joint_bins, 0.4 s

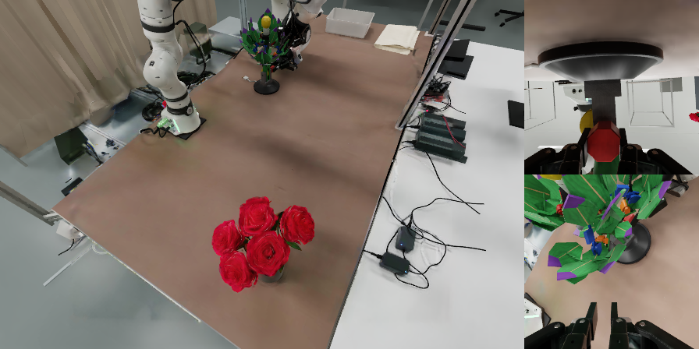R joints 24 12 11 -97 19 86 -85, 364 -149 330, -50 8 -86, 77 51 -39, 19. L joints 10 43 -50 -144 -112 129 12, 207 31 98, -15 -98 -14, 99 -16 6, 33. Camera 859 -1159 866, -32 51 -80, 86 50 -3

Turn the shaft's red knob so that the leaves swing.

128 128 128 128 128 128 128 57 130 132 128 133 146 131 60 0
